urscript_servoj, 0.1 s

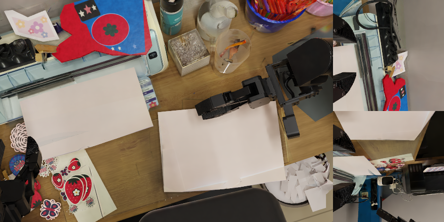R joints -20 -46 42 -73 90 -63 -41, 296 -116 126, 1 96 -26, 9 26 96, 54. L joints 76 63 30 -144 57 6 26, 332 291 253, 82 -17 -54, -21 -98 0, 53. Camera 150 23 1172, 16 -5 -98, -31 -95 0
servoj([-0.3504, -0.8055, 0.7287, -1.2741, 1.5788, -1.1055, -0.7174]) # right
rq_move(125) # right
servoj([1.3320, 1.1007, 0.5309, -2.5145, 0.9934, 0.1025, 0.4536]) # left
rq_move(126) # left

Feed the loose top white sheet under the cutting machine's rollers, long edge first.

servoj([-0.3429, -0.8156, 0.7225, -1.2860, 1.5682, -1.1069, -0.7104]) # right
rq_move(124) # right
rq_move(124) # left
